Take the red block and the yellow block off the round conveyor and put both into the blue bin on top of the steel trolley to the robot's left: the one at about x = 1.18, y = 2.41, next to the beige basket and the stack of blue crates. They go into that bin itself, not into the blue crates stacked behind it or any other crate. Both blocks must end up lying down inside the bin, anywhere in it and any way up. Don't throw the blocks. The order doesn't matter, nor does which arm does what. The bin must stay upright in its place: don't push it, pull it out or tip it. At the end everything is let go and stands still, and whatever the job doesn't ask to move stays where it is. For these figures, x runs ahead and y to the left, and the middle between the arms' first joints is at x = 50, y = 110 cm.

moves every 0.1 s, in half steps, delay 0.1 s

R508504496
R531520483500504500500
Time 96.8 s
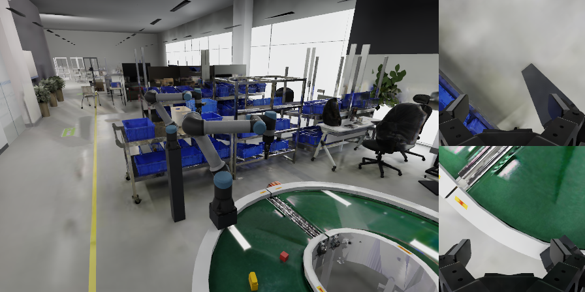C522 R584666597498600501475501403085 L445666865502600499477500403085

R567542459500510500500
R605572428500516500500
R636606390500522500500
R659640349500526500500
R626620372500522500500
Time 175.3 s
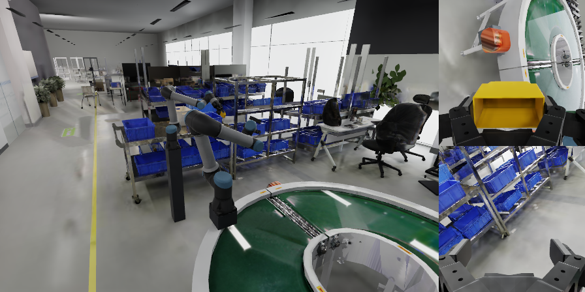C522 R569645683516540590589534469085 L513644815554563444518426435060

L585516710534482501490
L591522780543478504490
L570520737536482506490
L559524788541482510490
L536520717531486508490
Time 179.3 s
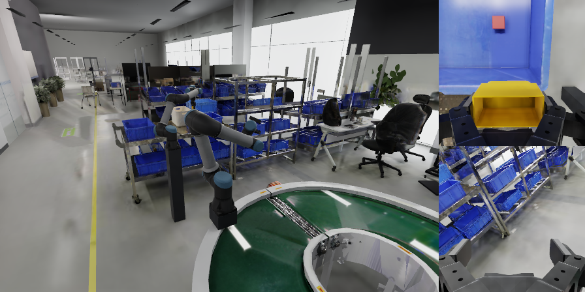C522 R569645683516540590589534469085 L410674999500600500546500411060

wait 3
L507530511
L516608535
L528716562
L525702557
L530782561
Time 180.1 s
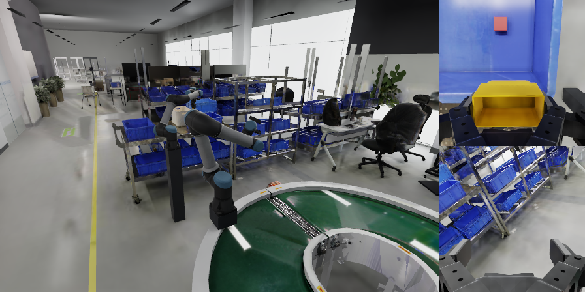C522 R569645683516540590589534469085 L412688999500600500546500411060

L521720543
L521774537
L516710522
L514734515
L511704506
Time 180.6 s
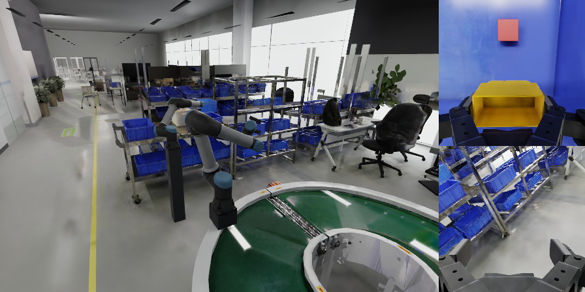C522 R569645683516540590589534469085 L415724999500600500546500411060

L508654501
L505602497
L505558497
L505530497
L505516497
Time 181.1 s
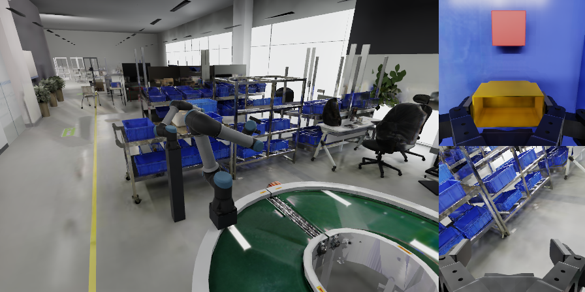C522 R569645683516540590589534469085 L415743999500600500546500411060

L503508497
L503502499
hold
L500496500
L500494500
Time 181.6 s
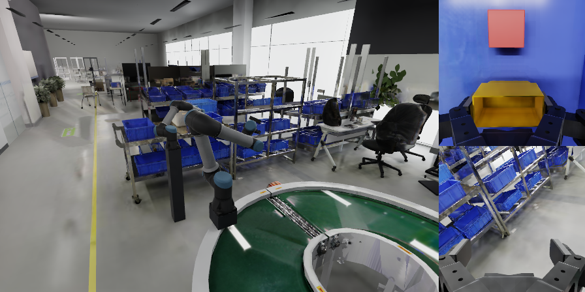C522 R569645683516540590589534469085 L415744999500600499546500411060

L500494500
L500494500
L499494502
L499494502
L499494502
L501494503
L501496503
L501496503
L499496502
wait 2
L500502500
L500504500
L500506500
L500510500
L498512499
L498512499
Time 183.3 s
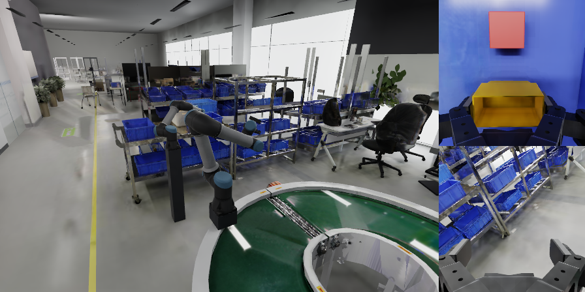C522 R569645683516540590589534469085 L416743999500600500546500411060

L499514497
L499516497
L497520497
L497522495
L497522495
L497522495
